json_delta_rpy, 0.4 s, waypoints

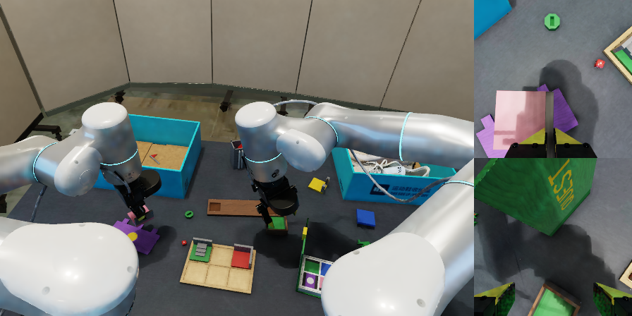R 642 -118 133, -4 -32 -95, -50 82 -26, 74. L 608 309 121, 7 -6 -100, -72 -69 -1, 7. Camera 15 -3 911, 75 3 -66, 7 -100 4

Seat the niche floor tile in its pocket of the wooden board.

{"right": {"position": {"x": 32.6, "y": -71.7, "z": 0.0}, "rotation": {"roll": -1.3, "pitch": -11.4, "yaw": -29.9}, "grip": 0.88}, "left": {"position": {"x": -59.8, "y": -111.1, "z": 0.4}, "rotation": {"roll": -0.7, "pitch": 0.0, "yaw": -22.4}, "grip": 0.00}}
